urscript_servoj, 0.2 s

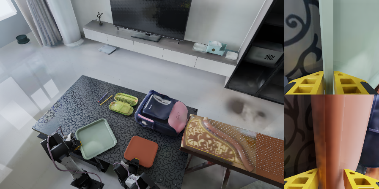R joints 65 93 27 5 53 -40, 235 -36 43, 84 -6 -53, 54 3 84, 27. L joints 63 110 59 -49 37 16, 213 429 20, 47 -40 -79, 61 -51 61, 9. Camera -113 -198 1214, 62 22 -75, 33 -94 0
servoj([1.1301, 1.6248, 0.4766, 0.0849, 0.9177, -0.6923]) # right
rq_move(181) # right
servoj([1.0954, 1.9283, 1.0319, -0.8591, 0.6479, 0.2871]) # left
rq_move(231) # left

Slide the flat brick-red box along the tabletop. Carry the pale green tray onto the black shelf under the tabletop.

servoj([1.2903, 1.5837, 0.4778, -0.1193, 1.0072, -0.4207]) # right
rq_move(255) # right
rq_move(255) # left
